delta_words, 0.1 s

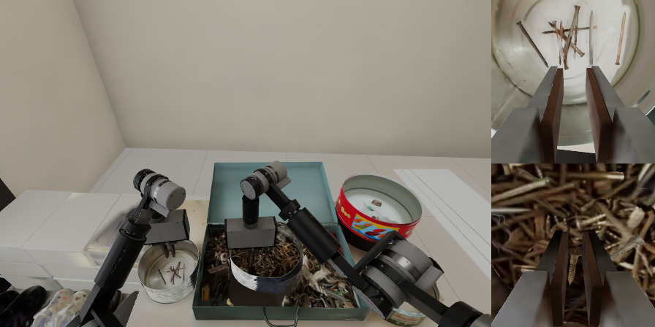R 12 671 420, 0 100 0, 100 0 6, 8. L -236 649 423, 0 100 0, 99 0 14, 12. Base. Camera 777, 0 59 81, 100 0 0

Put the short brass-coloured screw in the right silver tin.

R right 4 up 20 near 2 tipaway 0 close 4 L right 0 close 1 B500500500
